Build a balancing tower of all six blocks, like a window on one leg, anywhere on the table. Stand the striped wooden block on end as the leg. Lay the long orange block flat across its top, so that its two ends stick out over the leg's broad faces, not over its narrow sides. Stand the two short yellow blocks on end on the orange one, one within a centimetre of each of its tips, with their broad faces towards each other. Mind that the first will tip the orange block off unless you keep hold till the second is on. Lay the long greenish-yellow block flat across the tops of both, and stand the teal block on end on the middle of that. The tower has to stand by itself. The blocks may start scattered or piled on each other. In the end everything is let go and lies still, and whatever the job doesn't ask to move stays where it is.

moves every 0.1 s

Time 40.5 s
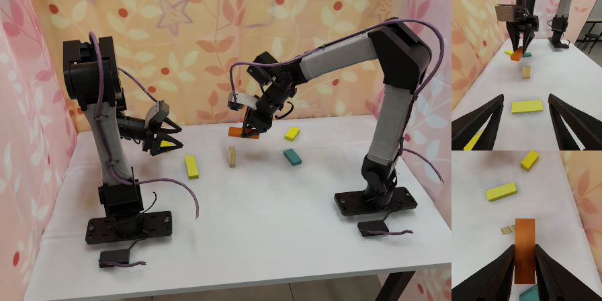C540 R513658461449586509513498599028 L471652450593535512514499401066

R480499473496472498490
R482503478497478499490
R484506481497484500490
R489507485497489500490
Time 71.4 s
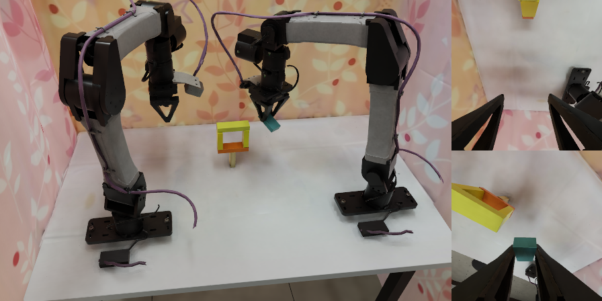C540 R529641456494600502575503566029 L462631449500600500517500401065

R479474509528471527490 L478497495499505501500
R473475512528470531490 L483498496499504501500
R467472512527469535490 L489498496499503501500
R462468512525469538490 L492498497
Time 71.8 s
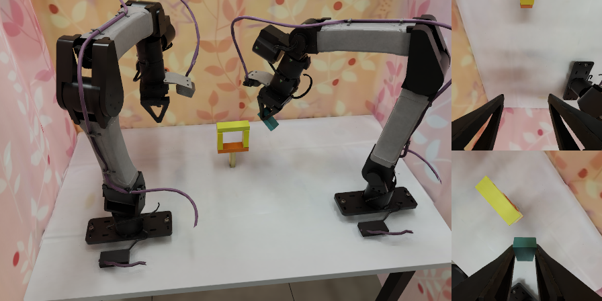C540 R527638454468593517552503585029 L458631449500600500515500401065

R460465510522468541490 L495498497
R459462509519468543490 L495498497
R460461506517469543490 L495498498
R461458503515469542490 L495498498
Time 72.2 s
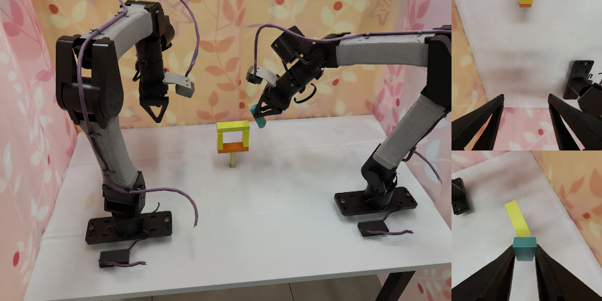C540 R521636455436576512527507596029 L458631448500600500514500401065

R463458500513471540490 L496498498
R467458499511473539490 L497498499
R470462497510476535490 L498499500
R473467497508479532490
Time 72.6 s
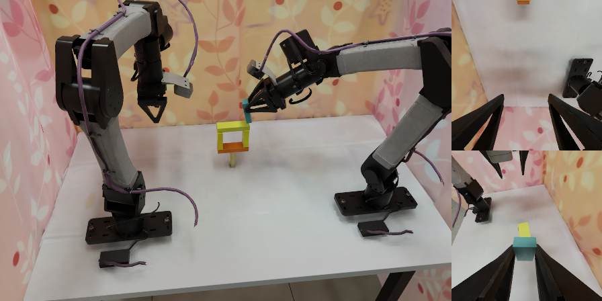C540 R514632455415553498504509600028 L457631448500600499514499401065

R474476497507483526490
R476482498506486522490
R480485500507490517490
R485486501507494513490
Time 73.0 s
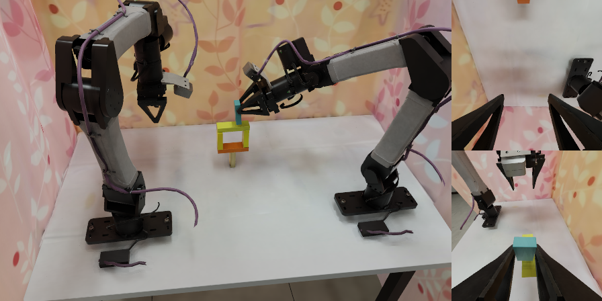C540 R508633454409541489491508599028 L457631448499600499514499401065

R490484502506497511490
R492483502506498509490
R493485501505498507490
R494486501504498506490
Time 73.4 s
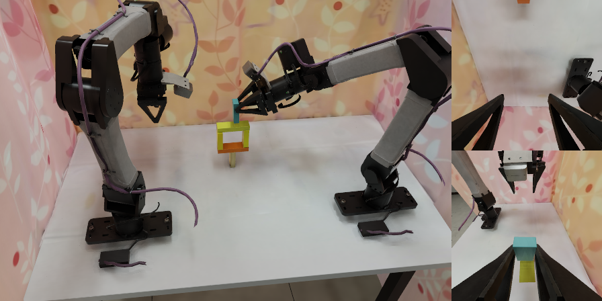C540 R507632454408538489490505599028 L457631448499600499514499401065

R495487501503498506490
R495487501503498506490
R496489501503499505490
R497492501502499503490
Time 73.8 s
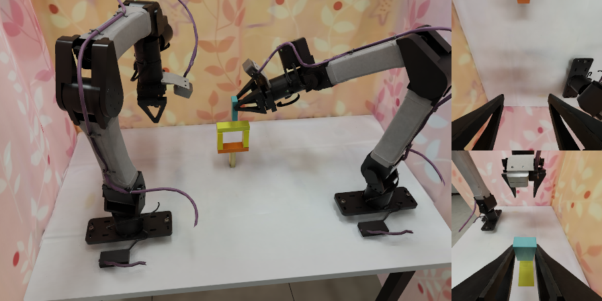C540 R506630454407534488488503599028 L457631448499600499514499401065

R498495501
R499497501
R499497501
R499498501
R499498501
R499498501
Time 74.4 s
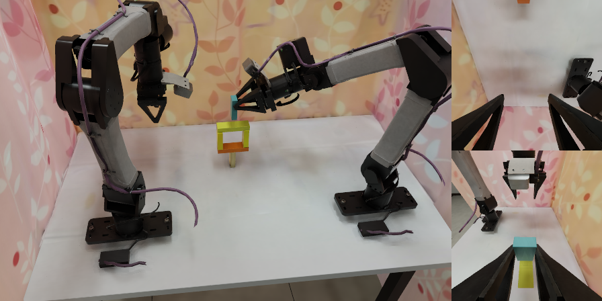C540 R506629454407534488488502599028 L457631448499600499514499401065

R499498501
hold
hold
hold
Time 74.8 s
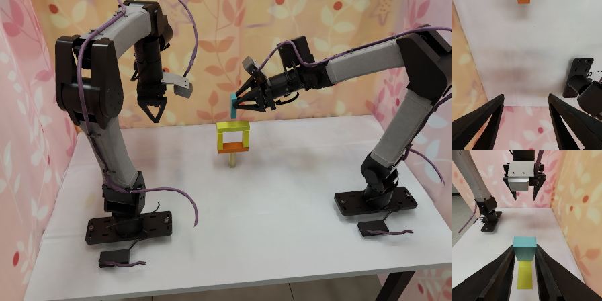C540 R506628455406533488488502599028 L457631448500600499514499401065

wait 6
R501503500
R501505500
R500508500
R500511500
R500513499
R501514499
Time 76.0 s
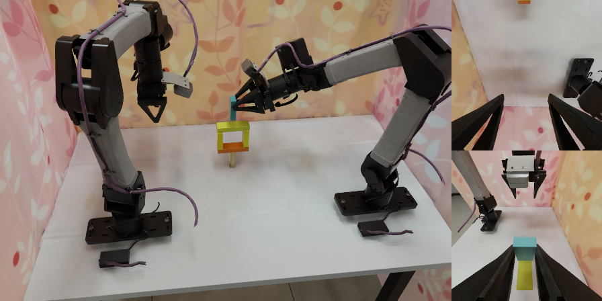C540 R505630455407534487487503599028 L457631448500600499514499401065

R502512499
R502510500
R501509500501500500490
R502510499
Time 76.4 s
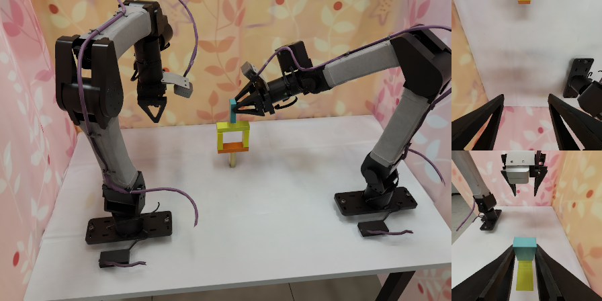C540 R505632455407534487487503599028 L457631448500600499514499401065

R502511499
R502510499
R502509499
R502507499
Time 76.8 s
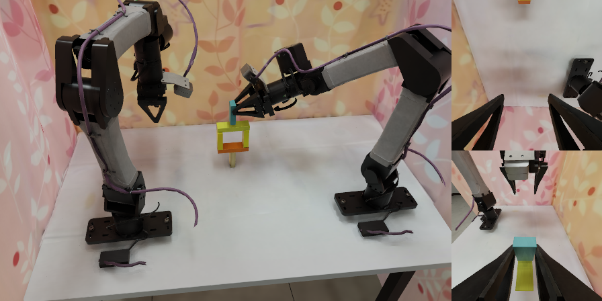C540 R505633455407534487487503599028 L457631448500600499514499401065

R502506499
R502506499
R502506499
R502505499
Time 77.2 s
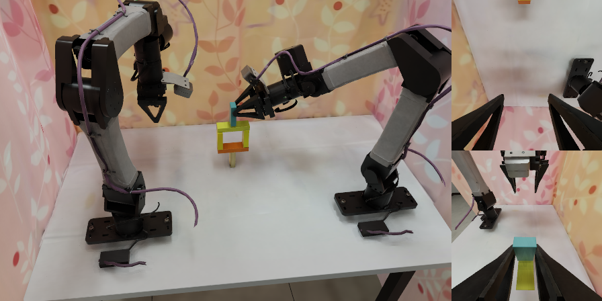C540 R506635454407534487487503599028 L457631448500600499514499401065

R501502500
hold
hold
hold
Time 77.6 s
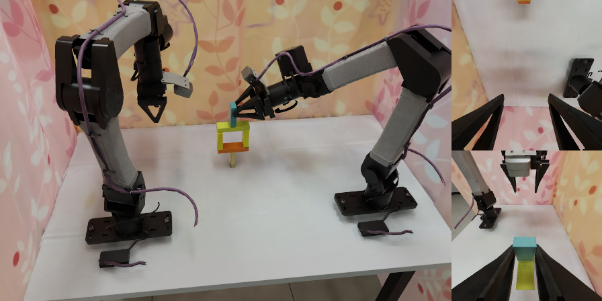C540 R506635454407534487487502599028 L457631448500600499514499401065

hold
hold
R500501500500501499539
R500501500500501499539
R509496502500501499526
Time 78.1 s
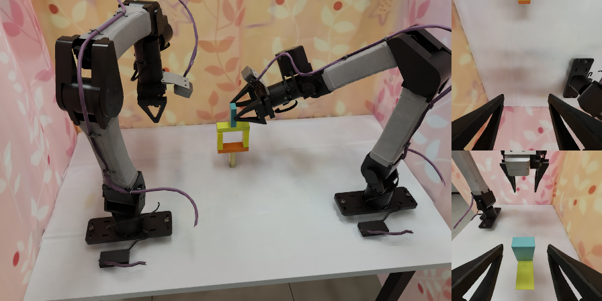C540 R506635454407534488488502599066 L457631448500600499514499401065

R519490502
R532483503
R541477502
R542479498499497500500
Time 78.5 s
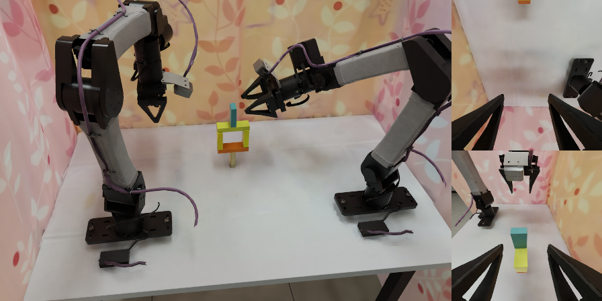C540 R515630458406535492492499600066 L457631448500600499514499401065

R539483494497496500500
R532485492497495500500
R527484492497495501500
R520484491498494501500
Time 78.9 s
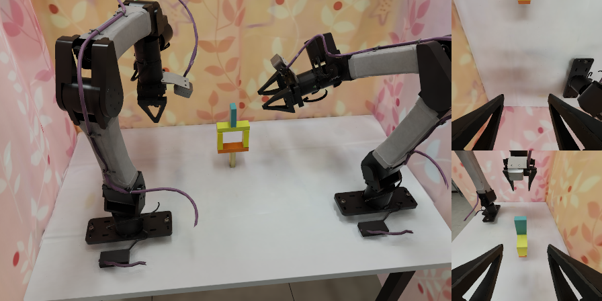C540 R525628459407536492492501600066 L457631448500600499514499401065

R515485491498495501500
R509487491499495502500
R505488491499496502500
R503488493499497502500
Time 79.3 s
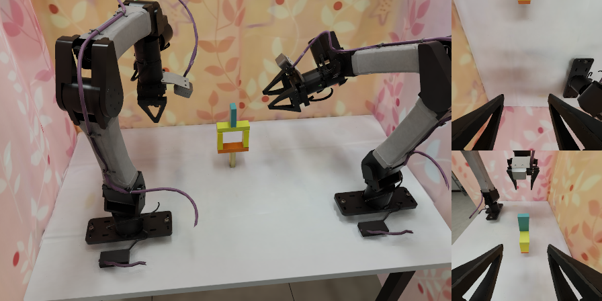C540 R528628458408537490489502599066 L457631448500600499514499401065

R502487494499498503500
R501487495499498503500
R501486496500498503500
R501489497
